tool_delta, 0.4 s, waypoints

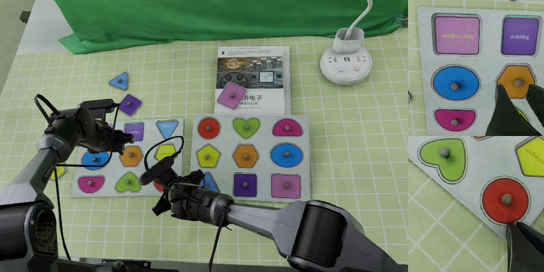R -173 818 231, -30 88 36, 77 0 64, 4. L -327 768 335, 0 98 18, 100 0 1, 31. Camera 837, -11 90 41, 99 12 0

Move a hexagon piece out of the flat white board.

R496501502499498500499 L488524533499494514501
